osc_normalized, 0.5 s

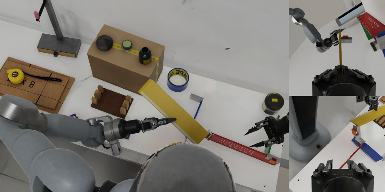R 410 -182 172, -24 51 -83, 75 63 17, 39. L 386 80 189, 40 -88 26, 53 -1 -85, 6. Camera -80 18 1300, 42 15 -90, 34 -94 0

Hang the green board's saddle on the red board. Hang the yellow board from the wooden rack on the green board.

[-0.017, 0.282, 0.115, -0.043, -0.110, 0.309, 0.21, 0.000, 0.000, 0.000, 0.000, 0.000, 0.000, 1.00]
